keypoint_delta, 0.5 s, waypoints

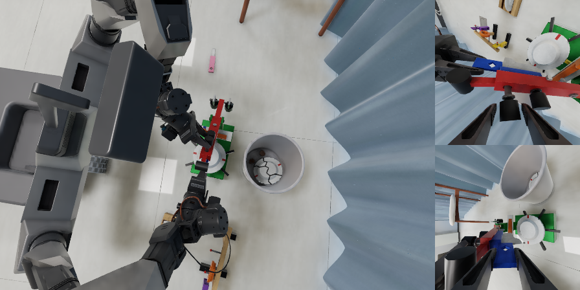R -45 681 22, 18 67 72, -16 74 -65, 28. L -33 659 122, 66 61 -44, -9 65 76, 38. Camera 1080, 0 99 16, 100 0 0

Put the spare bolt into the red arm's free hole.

R500500500495520482504479518 L486466524477518499490508494
